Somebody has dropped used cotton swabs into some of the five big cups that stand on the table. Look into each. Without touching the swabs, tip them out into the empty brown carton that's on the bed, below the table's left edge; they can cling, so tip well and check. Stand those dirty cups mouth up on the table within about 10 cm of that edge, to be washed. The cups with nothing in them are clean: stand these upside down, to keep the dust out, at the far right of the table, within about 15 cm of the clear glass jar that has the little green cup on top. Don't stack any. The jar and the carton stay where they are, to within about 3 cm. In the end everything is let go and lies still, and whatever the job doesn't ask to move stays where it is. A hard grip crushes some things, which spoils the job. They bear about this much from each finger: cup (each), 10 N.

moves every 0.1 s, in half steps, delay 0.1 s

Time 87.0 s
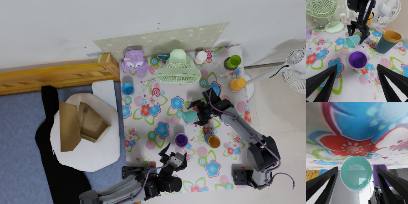C584 R536757250443578474538497408084 L514733208545552573585500448089

hold
hold
hold
R500500500500498500478
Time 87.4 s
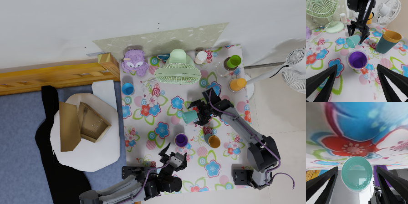C584 R536757250444579475538497408084 L514733208545552573585500448089

R500500500500498500478
R500500500500498500488
hold
hold
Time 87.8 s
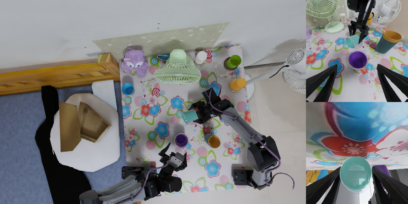C584 R536757250444579474538497408063 L514733208545552573585500448089

hold
hold
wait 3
R500486500
R500472500
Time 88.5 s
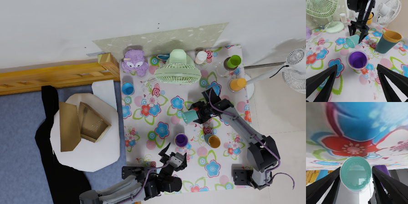C584 R536757250444579474539497408063 L514733208545552573585500448089

R500450500
R499430504
R499424504
R497420504
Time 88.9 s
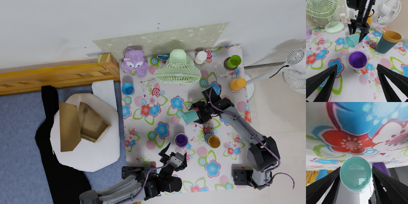C584 R537754250445579472539494408063 L514733208545552573585500448089

R500432502506502503500
R500440502508502503500
R497450504509502506500
R497454506509502506500
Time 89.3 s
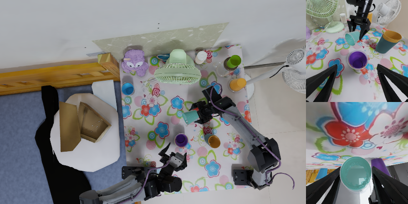C584 R537751249446579471539492408063 L514733208545552573585500448089

R495456505509502506500
R497456506509502506500
R497460506507500505500
R497476504
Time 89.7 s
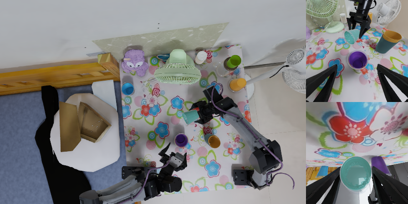C584 R537747250445579473539496408063 L514733208545552573585500448089

R500496500
R500504500
R500504502
R498504502
R498504502
R498504502
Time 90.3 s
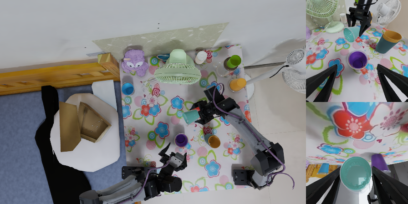C584 R537744250444579474539497408063 L514733208545552573585500448089

R500506500
R500506500
R500506500
R500506500
R500506500
R500506500
R500506498
R500506498
R500506498
R500504498
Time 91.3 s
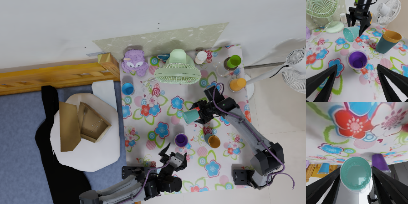C584 R536744250444579474539497408063 L514733208545552573585500448089

hold
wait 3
R505500509509496495500
R511498520520490491500
R517494533531482483500
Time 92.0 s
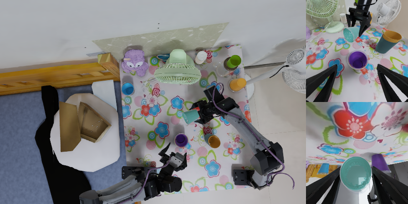C584 R536745250445579474539498408063 L514733208545552573585500448089

R521492544540476478500
R527494549545474473500
R529500545547472471500
R532502544547472469500
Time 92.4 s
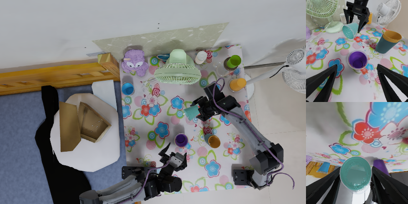C584 R538742257452586484548510413063 L514733208545552573585500448089

R533500548547470469500
R532494554549470469500
R529488557553470470500
R529490557553470470500
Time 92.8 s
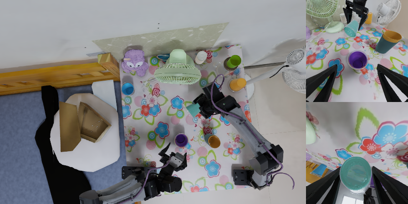C584 R542742262465593496560519423063 L514733208545552573585500448089

R527484561555470470500
R526478565557470473500
R528472565559470473500
R528466565559470473500
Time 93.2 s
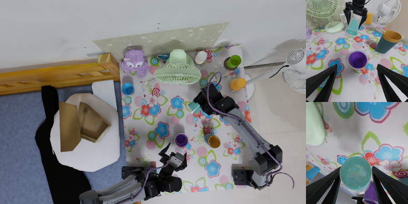C584 R545744267476597510574524437063 L514733208545552573585500448089

R526454567561470473500
R521442572565470476500
R521438574566470478500
R521438574566472478500
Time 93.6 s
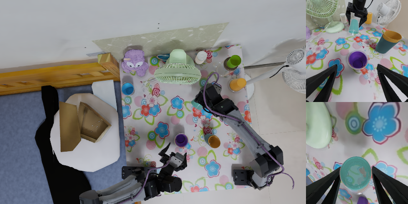C584 R548745273485596525585525454063 L514733208545552573585500448089

R520436576566472478500
R520434580568472478500
R519430582568472478500
R519426582570472479500
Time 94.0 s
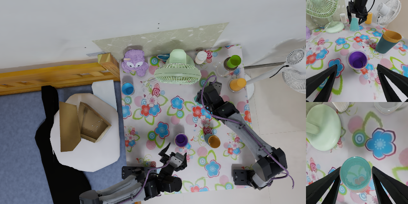C584 R551745279489590543593524473063 L514733208545552573585500448089

R517422584570474479500
R521418584570474479500
R523414587572476481500
R523410585572476481500
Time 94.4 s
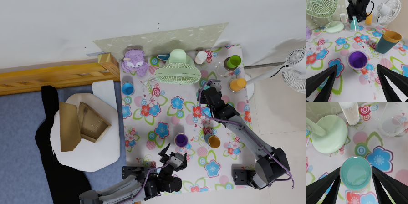C584 R553745285490580559598517494063 L514733208545552573585500448089

R521406582572476481500
R518418580570478483500
R515434573567480486500
R511454558554488492500
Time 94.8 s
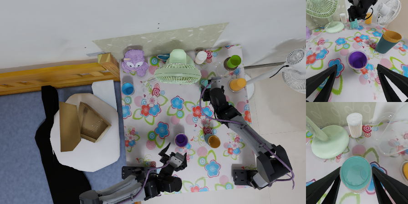C584 R556744292487566574599507512063 L514733208545552573585500448089

R505472543541494496500
R501486533531498499500
R500496522522502500500
R503494519520504501500
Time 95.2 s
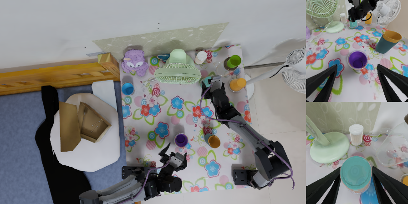C584 R557745296484557581598502518063 L514733208545552573585500448089

R503490517518504503500
R506488515518504503500
R506490515516504503500
R506494513514504502500
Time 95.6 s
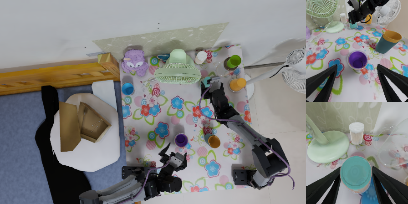C584 R556747297484555582598502519063 L514733208545552573585500448089

R506494513514506502500
R506492511512506502500
R509492509512506500500
R509492507510506500500
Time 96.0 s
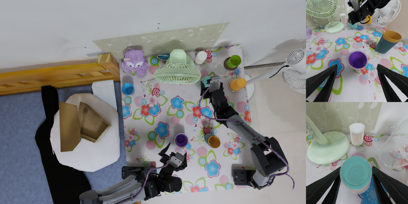C584 R556748297483553583598502519063 L514733208545552573585500448089

R511492508510506500500
R511492508510506500500
R511492508510506500500
R509492507508504499500
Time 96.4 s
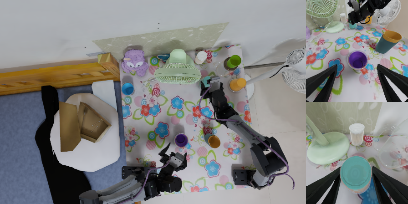C584 R556748298483552583598502518063 L514733208545552573585500448089

R507490507506504499500
R505492505
R501492504
R500492502
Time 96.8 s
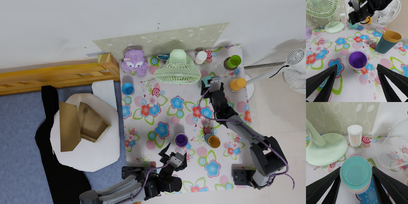C584 R557748298485551585599501517063 L514733208545552573585500448089

R500494502
R498496500
hold
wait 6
R498498500500500502514 L504530503
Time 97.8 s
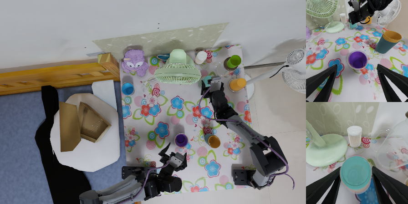C584 R557747298486550585599501516063 L514733208545552573585500448089

R500498500500500502514 L507558507
R498472500500500502509 L513580518
R498448500 L518590529
R502430488 L529548533503502492500
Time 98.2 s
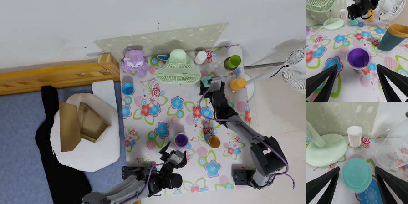C584 R557748298486551585599501516077 L514742210541554573586503449089

R501410482 L538510530504504485500
R499406480 L539484524505506481500
R503428478 L529486519504504486500
R505462479 L520494511503504494500
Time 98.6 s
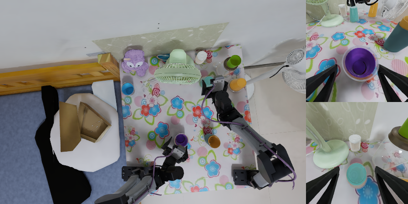C584 R558736297485548586599502516077 L517748215542553574587501450089

R506480477494500497500 L518496511
R504482476 L516496513
R503472478 L514498514
R499464480 L514500512
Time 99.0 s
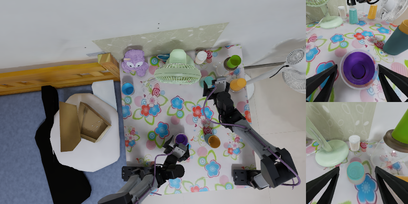C584 R559735295486550585599501516077 L518747216543552574587500450089

R499462482 L515500510
R499466482 L515502510
R501470482 L513502510
R501474484 L509502507
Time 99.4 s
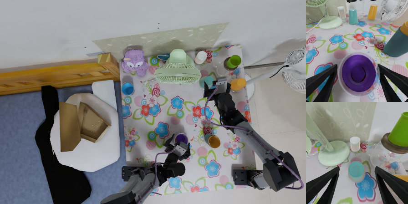C584 R559731293485550585599501517077 L520748218543552574587500450089

R500478486 L508500503
R500480490 L508498501
R502482490 L506500501
R501482492 L506500501
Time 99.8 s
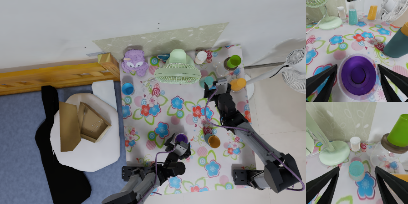C584 R559731293485550585599501517077 L520748219543551574586500450089

R501482492
R501482494
R501488496
hold
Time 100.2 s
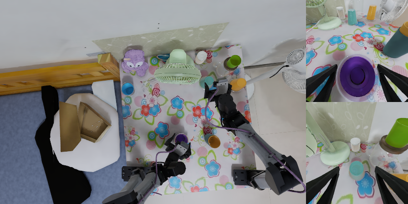C584 R559728292485550586599501517077 L521748219544551574586500449089

R500504498
R500504500
hold
hold
